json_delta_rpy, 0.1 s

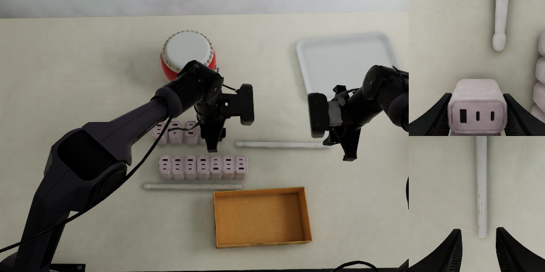R 347 -267 92, 0 16 -99, 100 4 0, 29. L 367 -19 54, 1 -17 -99, -100 -5 0, 43. Camera 17 -13 858, 38 3 -93, 5 -100 -1

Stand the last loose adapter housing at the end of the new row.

{"right": {"grip": 0.30}, "left": {"position": {"x": 0.4, "y": 0.3, "z": 0.0}, "rotation": {"roll": 0.0, "pitch": -0.3, "yaw": 0.2}, "grip": 0.62}}
